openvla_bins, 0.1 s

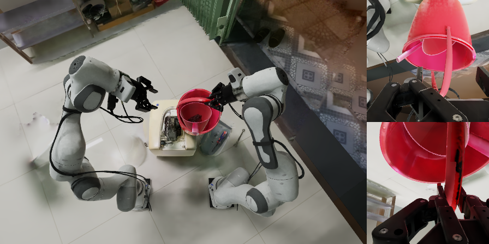R 111 -95 916, -63 17 76, -13 94 -32, 20. L -119 -96 866, 60 23 76, -3 -95 30, 72. Camera 1564, 3 -31 -95

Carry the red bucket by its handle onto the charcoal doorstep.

150 125 130 127 131 140 1 117 129 126 129 128 128 248
